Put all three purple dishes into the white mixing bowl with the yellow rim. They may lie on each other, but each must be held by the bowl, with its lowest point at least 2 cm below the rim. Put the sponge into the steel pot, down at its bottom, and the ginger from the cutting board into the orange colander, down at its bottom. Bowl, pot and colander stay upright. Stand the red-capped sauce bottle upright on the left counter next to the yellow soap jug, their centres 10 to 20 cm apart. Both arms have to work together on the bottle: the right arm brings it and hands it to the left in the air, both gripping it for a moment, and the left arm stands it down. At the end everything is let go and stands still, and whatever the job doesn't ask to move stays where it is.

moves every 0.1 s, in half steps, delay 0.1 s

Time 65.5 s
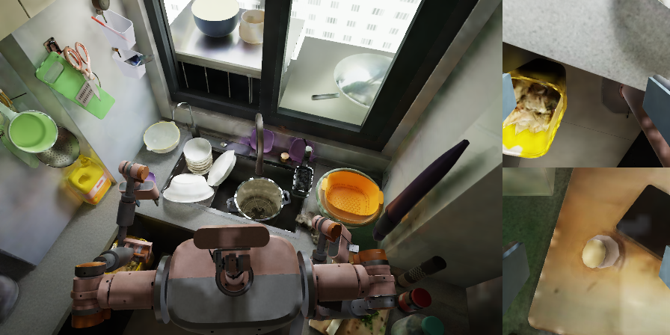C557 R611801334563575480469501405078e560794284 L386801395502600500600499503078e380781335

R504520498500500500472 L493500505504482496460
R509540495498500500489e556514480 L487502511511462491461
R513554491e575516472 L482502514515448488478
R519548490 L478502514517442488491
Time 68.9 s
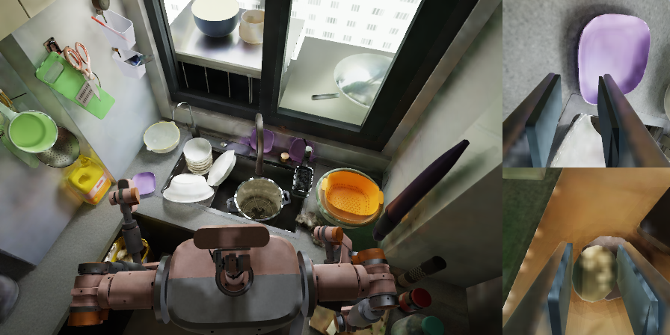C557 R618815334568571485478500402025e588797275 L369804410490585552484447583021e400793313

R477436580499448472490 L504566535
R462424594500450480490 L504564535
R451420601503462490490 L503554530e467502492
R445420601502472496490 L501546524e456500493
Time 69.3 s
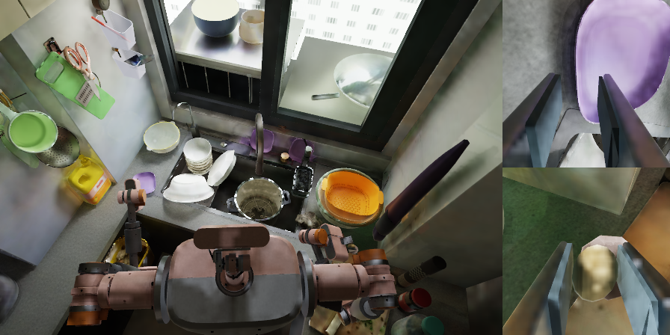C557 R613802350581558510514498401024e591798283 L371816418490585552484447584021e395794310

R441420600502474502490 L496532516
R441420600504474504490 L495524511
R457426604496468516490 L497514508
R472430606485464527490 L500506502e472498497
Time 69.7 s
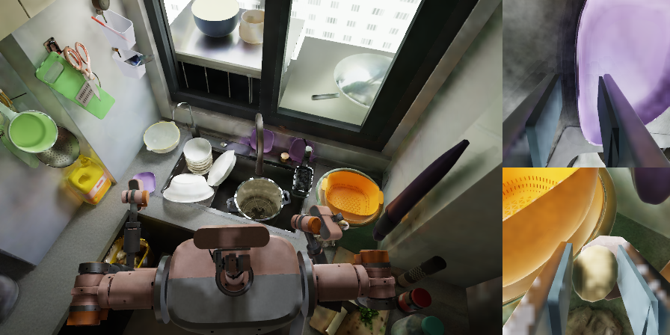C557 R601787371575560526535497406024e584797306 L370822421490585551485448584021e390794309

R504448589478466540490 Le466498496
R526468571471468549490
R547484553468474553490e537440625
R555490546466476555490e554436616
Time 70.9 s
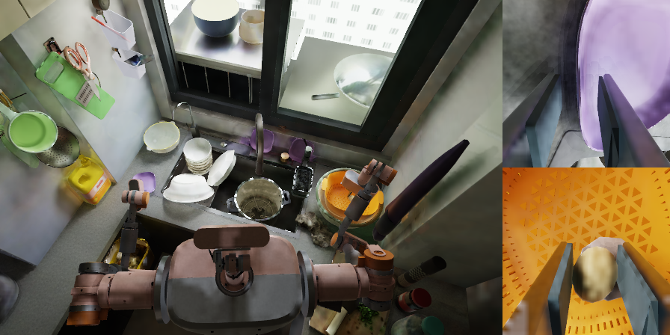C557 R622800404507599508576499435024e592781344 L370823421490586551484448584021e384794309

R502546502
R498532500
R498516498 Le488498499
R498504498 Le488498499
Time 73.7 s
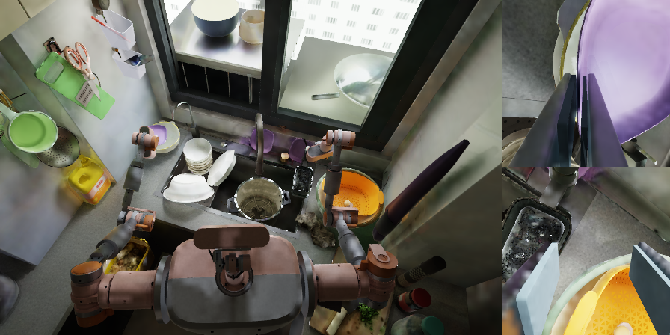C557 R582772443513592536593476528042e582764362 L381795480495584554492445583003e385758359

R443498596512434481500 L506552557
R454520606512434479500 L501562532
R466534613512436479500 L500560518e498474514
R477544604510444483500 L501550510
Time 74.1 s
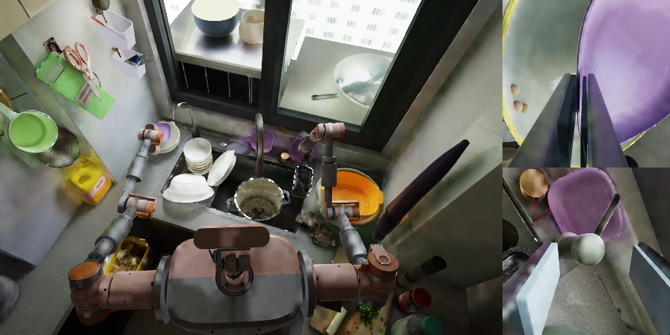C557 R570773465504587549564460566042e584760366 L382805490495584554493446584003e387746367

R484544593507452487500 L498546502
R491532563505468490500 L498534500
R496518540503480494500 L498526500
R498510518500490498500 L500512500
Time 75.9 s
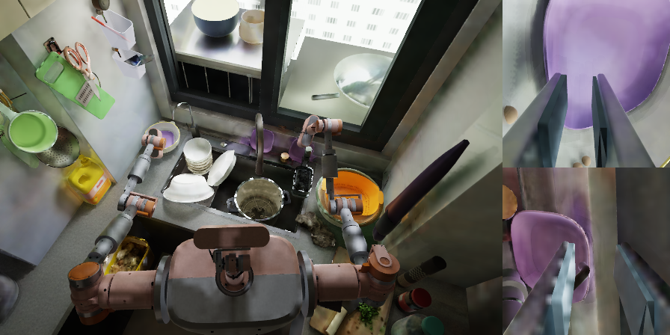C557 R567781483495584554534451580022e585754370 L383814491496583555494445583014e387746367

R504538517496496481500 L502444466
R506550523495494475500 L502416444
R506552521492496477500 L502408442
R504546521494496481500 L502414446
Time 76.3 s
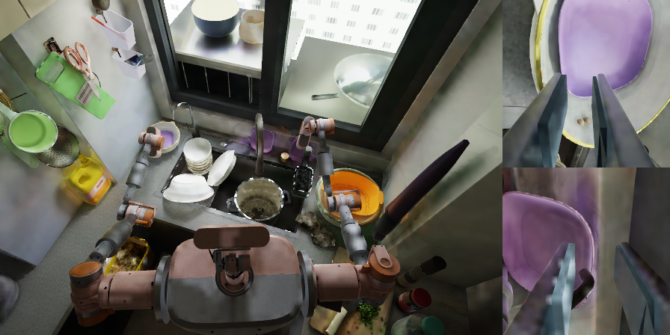C557 R568790486505586551525450583022e583751372 L385801483496584555495445584014e385755362

R504538521497498490500 L502440462
R504532517 L501462476
R503524512 L501484488e486500498
R501518510e488490503 L498494498e486496500
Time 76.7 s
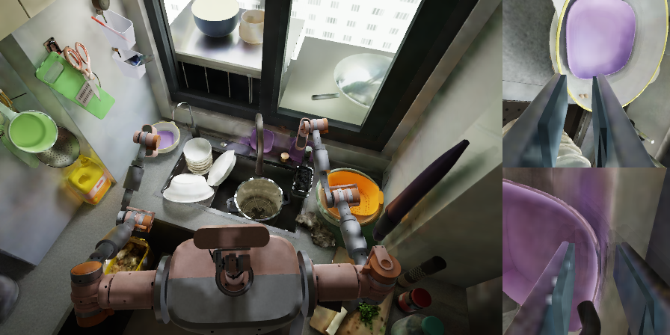C557 R569797490510587549521450584022e581746374 L385791476496583555495445583014e383759359

R501510506e488494501 L498500500
R498504502
hold
hold
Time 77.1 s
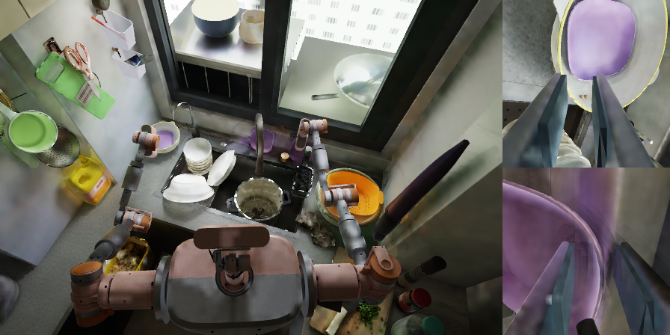C557 R569799491510587549521450584022e580745375 L384790476496584555494445583014e381759358

hold
R500500500500500500477 L500500500500500500512
R500500500500500500477 L502500500500500500512
R498500500500500500494
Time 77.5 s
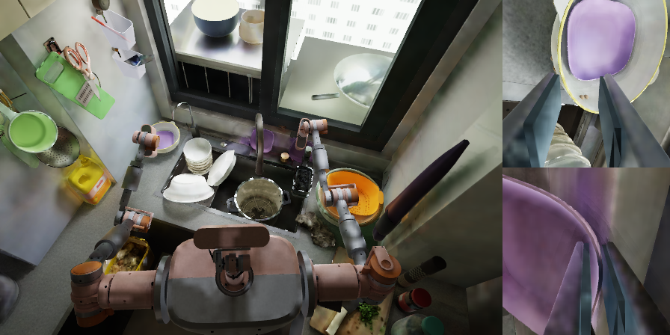C557 R570798492510586549520449584006e580745375 L384790476496584555494445583024e381759358

hold
hold
hold
R498492500504502498496 L511494487500506500500
R494484501506504499496 L523488476500510502500
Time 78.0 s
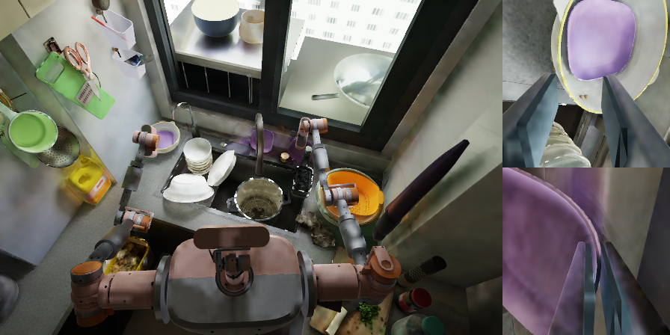C557 R570797492511586550521449583005e579745375 L385790475497583555495445583026e381760358

R490478503510500497496 L552474451502524502500
R487472507515498494496 L574460432504534504500
R477480508515498496496 L583456421504538504500
R469486511512498497496 L587454417504540504500
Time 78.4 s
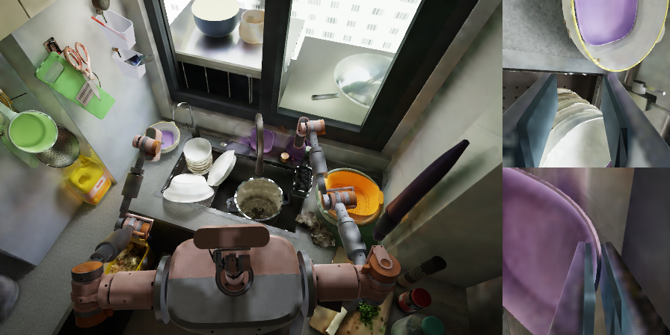C557 R567793493512582557521442579005e578749373 L396784465505583556512444582026e381765354

R462492512508498497496 L590454415504542504500
R458496514 L590452415504542504500
R457500511504500498496 L591454417504544504500
R457498511508502499496 L593456420503546506500
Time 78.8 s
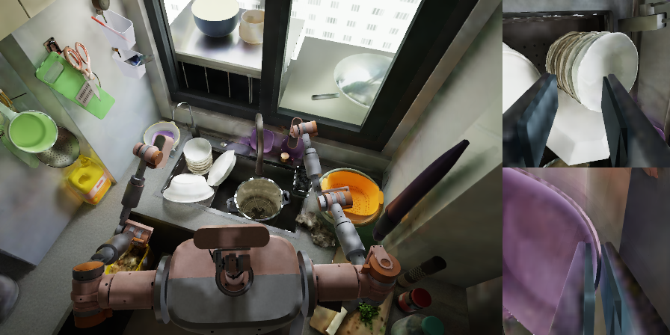C557 R559793495513578561520438576005e574750371 L415774447519582554538443573026e381769350

R466490496525506493496 L597460420503548506500
R478484482540510488496 L599462422505548507500e523498507
R480454464531508489496 L603464427505550507500e525494511
R481420456519506492496 L608466427504554504500
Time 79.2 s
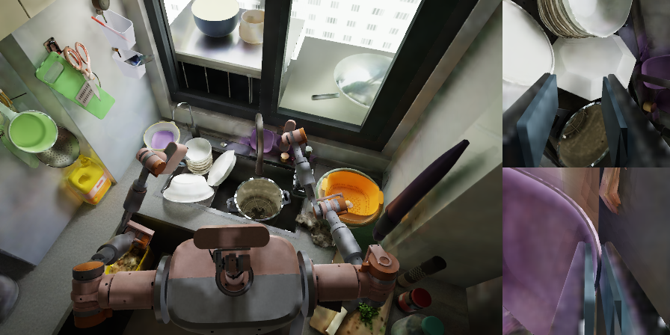C557 R554789493520565573522424561005e571758366 L433767431532582548563444554026e383769351

R479396451512508499496 L610470431503558506500
R482398446506508503496 L612472434505558507500
R485444416492514521496 L614474436505558507500
R488490386478520540496 L614476436505560507500
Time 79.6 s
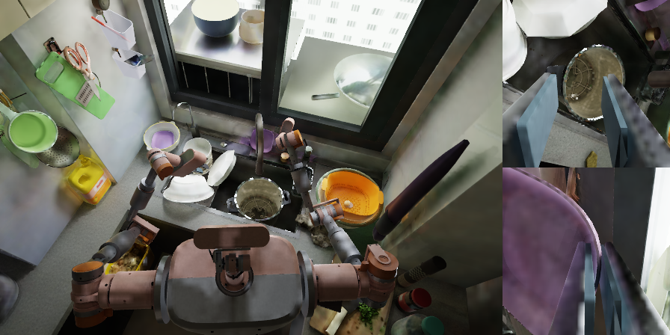C557 R550770482525560576527421555005e568762362 L456761417545582534582446521026e388764355

R495528375469524547496 L603480443503554506500e520454536
R495540375468524551496e509528477 L590482449503548506500e512450538
R496548373468522551496e521534474 L560488468503532506500
R502546373469520549496 L536492480502518504500
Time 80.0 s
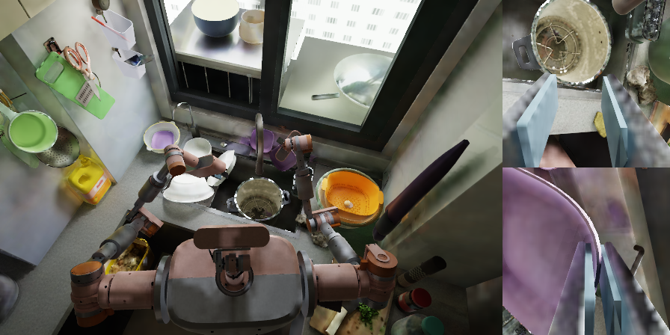C557 R548776457511581557560449561005e566767356 L476757405551584518586450488026e393757362

R500546373466522551496 L517496490500510500500e486478515
R494546373466524553496e509540457 L506498497e470478513
R473530376464524554496e504534460
R459514379464522552496 L498500504
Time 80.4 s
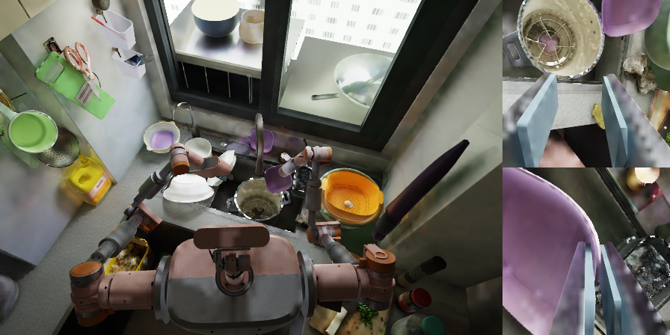C557 R546785430486592536583491556004e566775348 L480756403552584515585450482026e392753364

R426480407471518547496
R402452435476516540496e452486495 Le479484508
R400442459483512530496e467478510 Le473480509
R412442474488506521496
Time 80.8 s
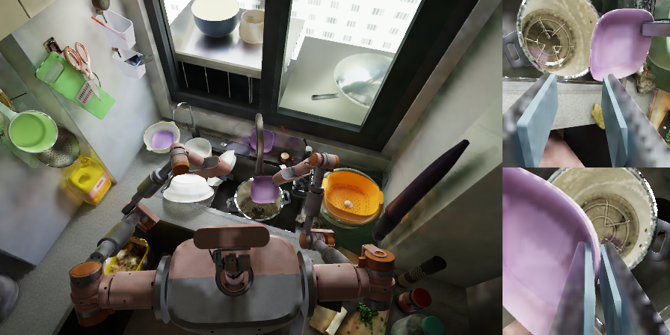C557 R531781413460590520587530540004e559775344 L481756403553584515585450482026e390751365

R439458485493502513496
R461472490497500508496
R482488496e515500510 Le483484506
R494496499e523504509 Le485486506
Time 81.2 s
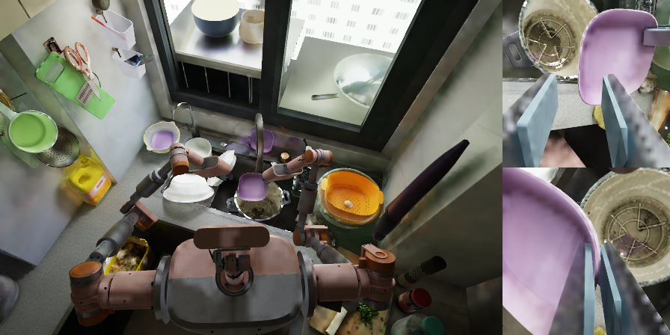C557 R519773410453586517585539536004e553772345 L481756403552584515585450482026e389750365

R504502500
hold
hold
L504510498
L510520499
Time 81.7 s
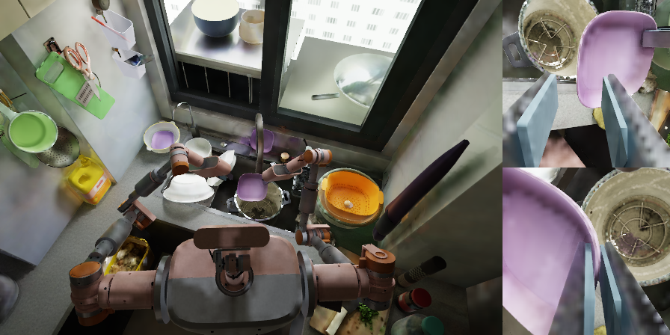C557 R519773409452586517584540536004e556772346 L481756403552584515585450482026e387750366

L518540498500504502500
L525556497
L526558497498504500500
L526554497e501518490
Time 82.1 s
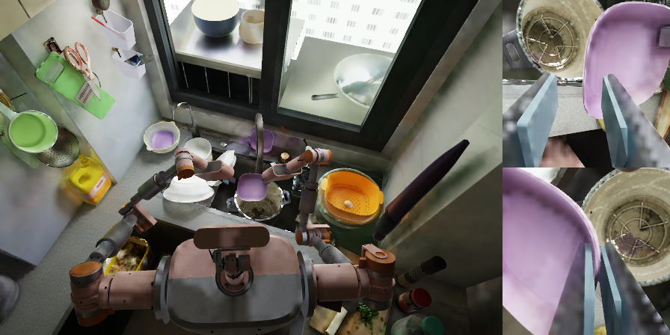C557 R519773409452586517584540536004e556772346 L483765403552584514585451481026e388753364

L522544500e501512494
L518536502
L516526504
L512520503
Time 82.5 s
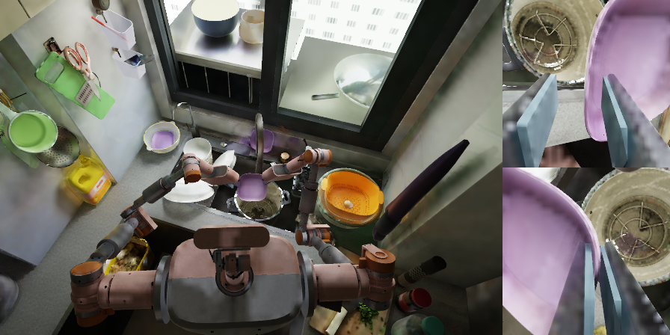C557 R519773409452586517584540536004e556772346 L488773404552584513585451481026e388756362

L508512501
L502504500
hold
hold
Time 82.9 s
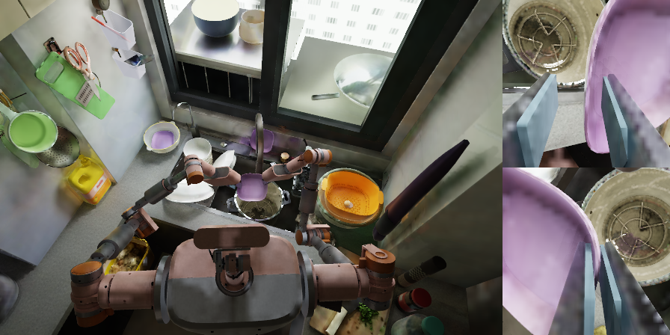C557 R519773409452586517584540536004e556772346 L489775404552584513585451481026e389757362

L500500498500502500474
L500500500500502500474
L502500500500500500493
hold
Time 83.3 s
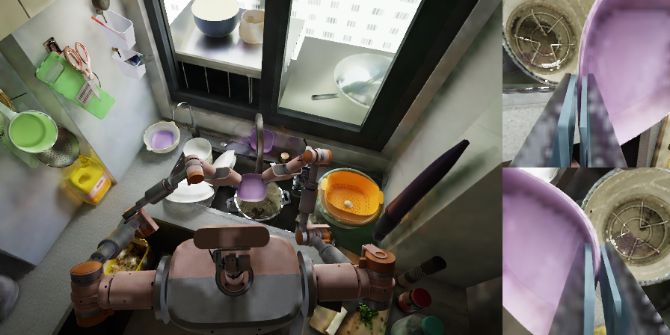C557 R519773409453587516584539536004e556772346 L490775403553584513584451478003e390757362

hold
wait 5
R500500500500500500520
R500500500500500500520
R500500500500500500509
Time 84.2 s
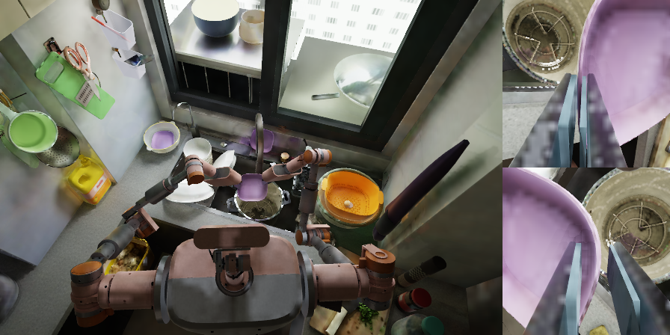C557 R519773409453587516584539536019e556772346 L490775403552584512585450481003e390757362

hold
hold
hold
R506488499
R513478495
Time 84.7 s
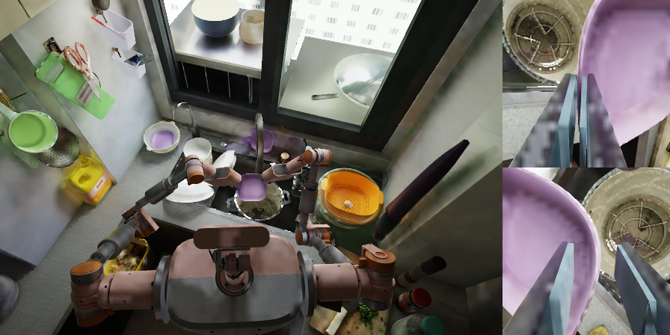C557 R519773409453587517585539536024e557772347 L490775403552584512585450480002e390757362

R536464504506506501500e544498525 L483498506500492498499
R557456510514510502500e565504527 L466496514498486498499
R580494543532518499500 L429492528496470496499
R587534570544528501500 L399488539496458496499
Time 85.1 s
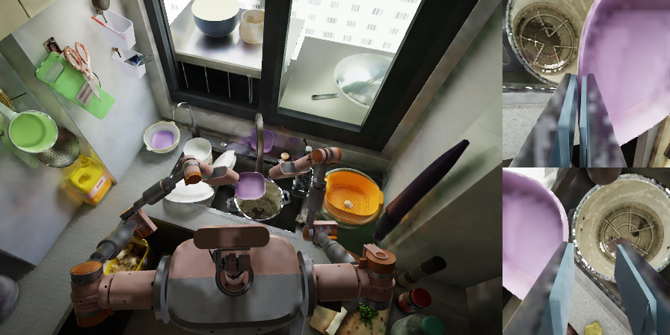C557 R527766412453584527586537535024e564773349 L485774405552584516585449487002e386758361

R571558590540528500500 L382488546498452496499
R551558602534524500500e563554436 L378486547497450494499
R528556610528520501500e553536457 L378492553497450494499e455526467
R516554612526516499500 L381496559496450496499e467524468
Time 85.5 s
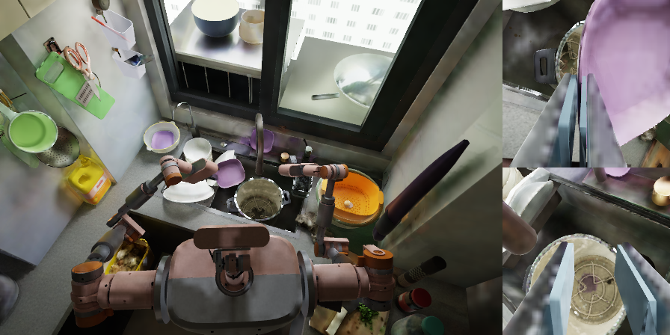C557 R540775432460572557592529527024e575784337 L462772415547582531582446518002e374761355

R504552615522516500500 L388504566497450494499
R499552617520514500500 L392508573497450494499
R495550616520512500500e513494513 L395516579496452496499
R495550616520514500500e516490524 L400520584496454496499
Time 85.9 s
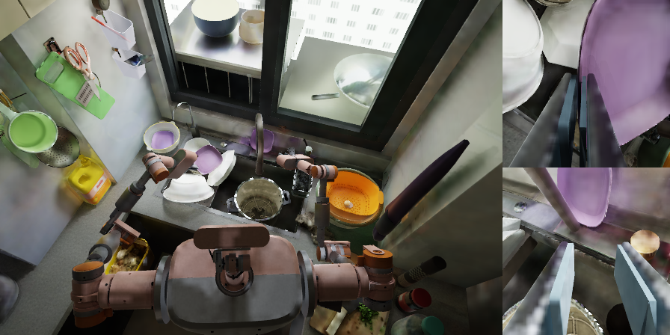C557 R541785456467560573594525522024e577786335 L439772429537582544568444547002e369764351

R500544607518512500500 L404526588496454496499e509508495
R498538594514510500500 L408528591496456496499e518506502
R499526564510506499500 L412532591497456494499
R496516538506504501500 L414532591497456494499
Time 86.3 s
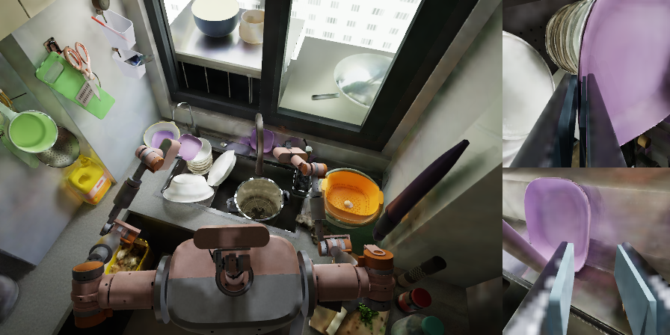C557 R541793477474550582596523517024e578784339 L418778448523582552547444568002e369765350

R498508518 L411530593496456496499
R497504506e519498508 L411530593496458496499
Re523500507 L413530593496458496499
L414530591496458496499
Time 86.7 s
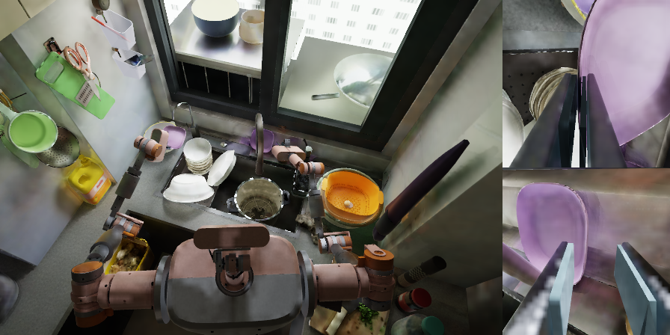C557 R541795480475549584596523515024e579783341 L400785467509583555521444580002e372760355

L422534586496462496499e536454540
L431540581498466496499e540446543
L457556564498478496499
L475566550498488498499
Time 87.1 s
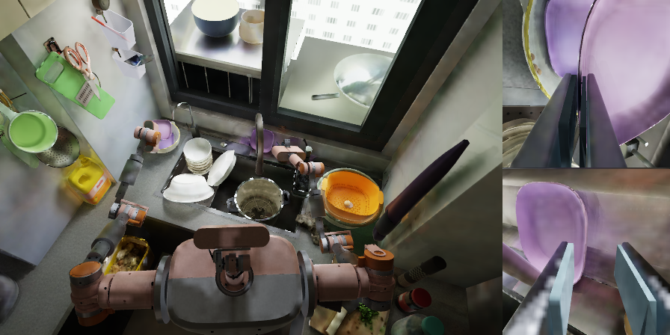C557 R541795480475549584596523516024e580783342 L385792485497583555498445583002e378751363

Re518500504 L488568533
Re520500504 L498564522
L501554510
L500548502
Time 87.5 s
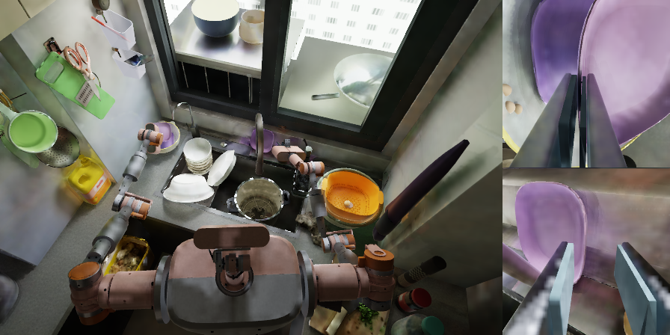C557 R541795480475549584596523516024e582783342 L382806491496584555493445583002e383745367

L500536500
L500528500
L502514500
hold
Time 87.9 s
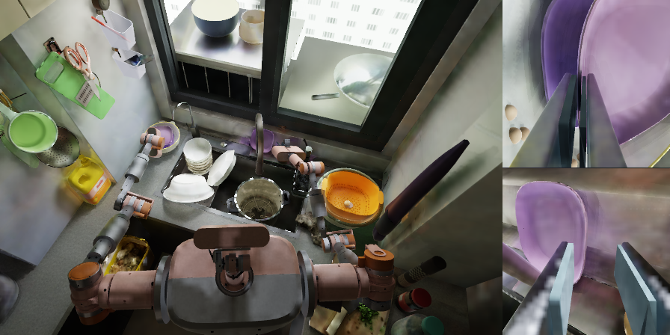C557 R541795480475549584596523516024e582783342 L382813491496584555493445583002e384744368

hold
hold
L500498500500500500514
L500500500500500500512
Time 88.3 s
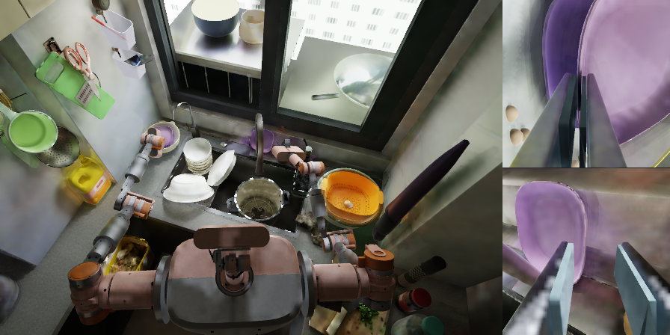C557 R541795480475549584596523516024e582783342 L382813491496584555493445583006e384744368

hold
hold
hold
hold
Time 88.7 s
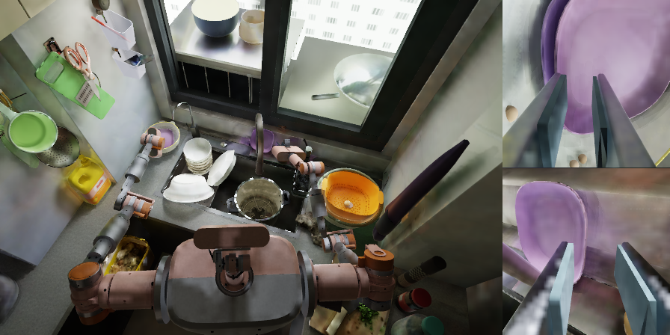C557 R541795480475549584596523516024e582782342 L382813491496584555493445583014e384745367

R495506508 L501488494
R492514515 L500478486
R485530529500504502500 L502444464
R476540538500506504500 L504418444
R474542539500504504500 L502408444
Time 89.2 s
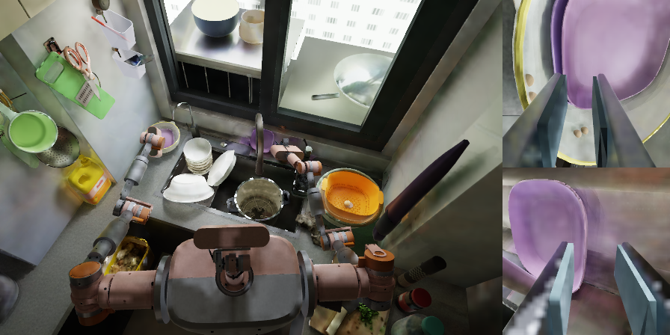C557 R539799485476548584596524514024e580781345 L385805486497584554494446584014e382750364

R476538540500504504500 L502414446
R484530534 L502438462
R487522531e503474530 L502462478
R491514525e509478527 L501484490
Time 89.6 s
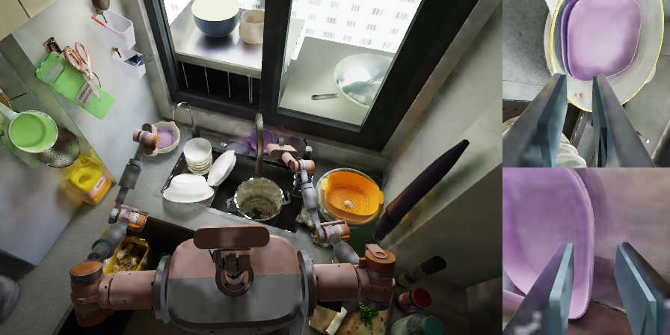C557 R535806492477548585596526511024e577776350 L385789477497583555494445583014e377756359

R494510519 L498498496
R497506512
R500502504
hold
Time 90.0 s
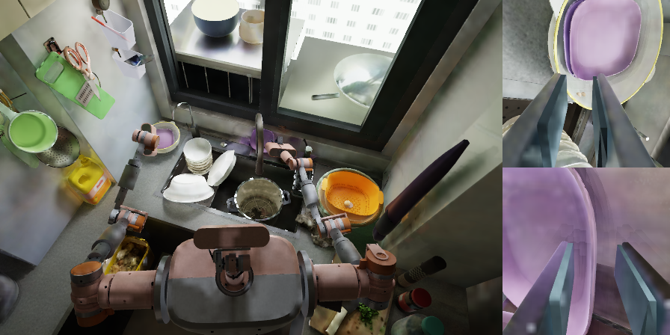C557 R534808496477548585596526511024e577773354 L385789476496584555494445583014e377757359

hold
R500500500500500500476 L500500500500500500512
R500500500500500500476 L500498500500500500512
R500500500500500500494
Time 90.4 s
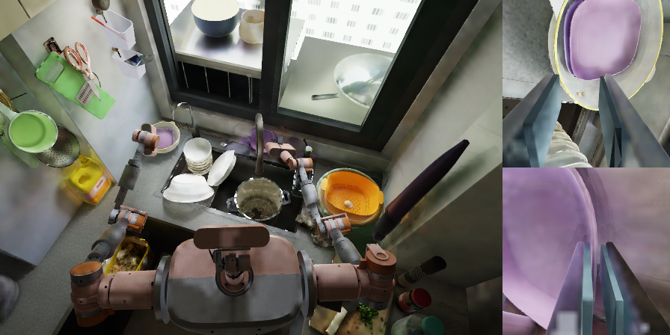C557 R534808496477548585596526511005e577773354 L385789476496584555494445583024e377757359

hold
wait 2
R504488500506502499497 L513494487500506502500
R506478499510504497497 L525488477502512502500
R512458497513506495497 L549476453502524502500
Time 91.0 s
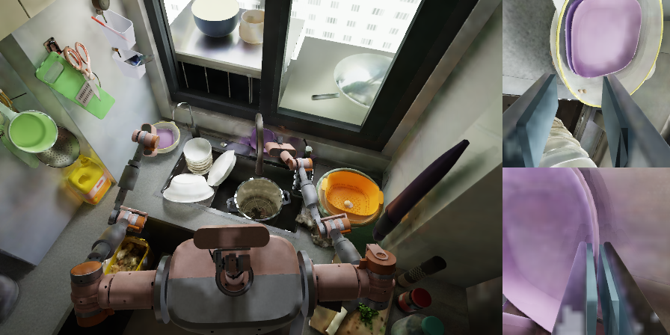C557 R534806496478546586596525511003e577774353 L386787474497583555496445583026e376758358

R519444496515508496497 L572466431502534504500
R536428488510504497497 L585458421504540504500
R548420481e543514489 L588458415504542504500
R557414478 L588456415504542504500
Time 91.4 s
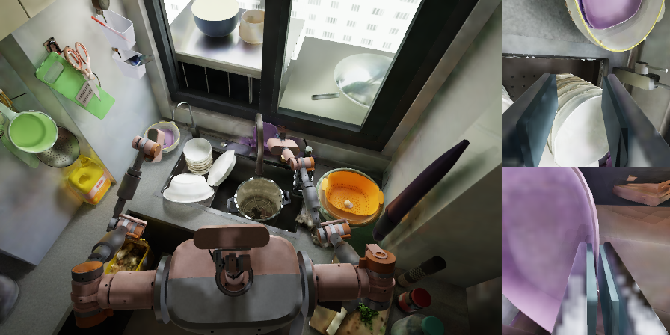C557 R539793494482540590597522510003e578777350 L401780460509583556518444581026e374764353

R557414478 L590456415506542505500e512522485
R557422460500500500497 L591458417506544505500e519518490
R559428442498500502497 L593460418504544504500
R546462410492498501497 L599460420503546506500
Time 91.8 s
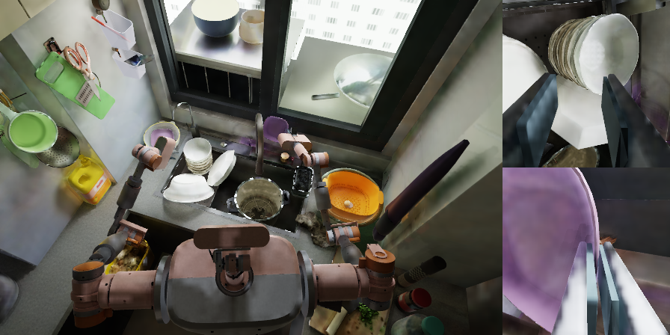C557 R550777487482540590597522510003e588779347 L418772443522582553544443569026e375767350

R536488387488496501497 L601462422505550507500
R526508374486494502497 L605466427505552507500
R522508372485494504497 L606470429503554506500
R512510371481492504497 L610470431503556506500e542484523
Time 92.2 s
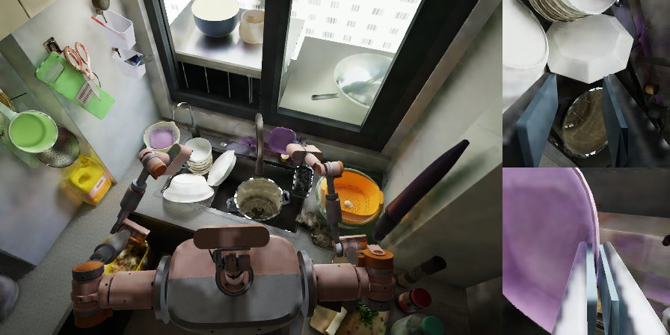C557 R556774464478548585596524511003e595785337 L439765427536582545569444547026e379766352

R504508370479492504497 L612472434505558507500e545480527
R492506370477490506497 L616474436505560507500
R482508371473490505497 L614476436505560507500
R476508373471488505497 L601478443503552506500
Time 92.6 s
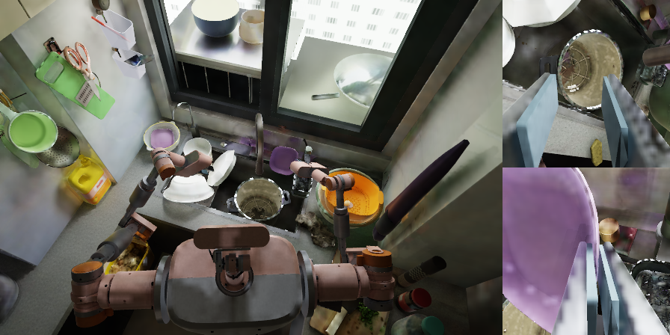C557 R556777437471560574595530513003e600790328 L462760413548583529584447511026e387761358

R469506374471486505497 L590482449503546506500
R455502380467486506497 L562488466504532504500e509460527
R440498387465486508497 L540492480502520502500e491464523
R410488422465486508497 L515496494502510502500
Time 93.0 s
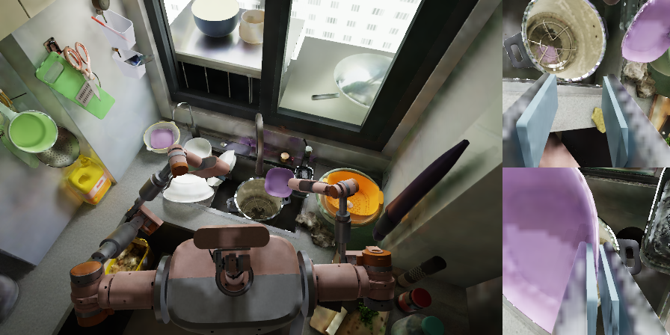C557 R548780411462575554592537513003e597790328 L479756403552584516585450484026e393755363

R386482453467484508497
R385476485473486507497
R397478503477488504497e419458560 Le477484508
R427484508486492502497 Le473480509
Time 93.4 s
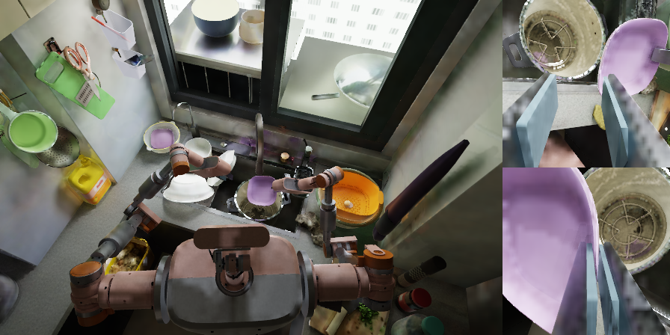C557 R527776402454582533588545512003e582785339 L481756403552584515585451482026e392752364

R453490505492496503497
R479494504
R494498501e505494509
Re509498507
